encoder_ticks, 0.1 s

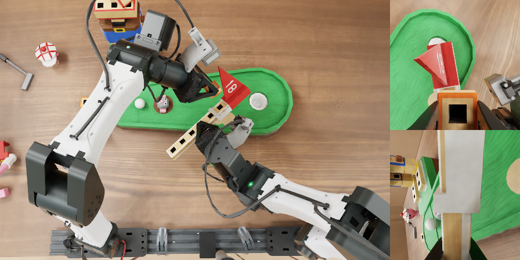R joints 52 85 28 25 22 87, 279 8 101, 78 39 -49, -30 -45 -84, 16. L joints -22 105 89 -52 44 25, 343 -9 200, 0 -76 -66, -82 -38 44, 31. Camera 32 22 907, 28 1 -96, -1 -100 -1
2642,3014,2364,2332,2299,3042,16,1798,3238,3062,1455,2552,2327,31

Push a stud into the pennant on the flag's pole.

2644,2998,2399,2313,2345,3056,0,1794,3240,3065,1458,2555,2312,19
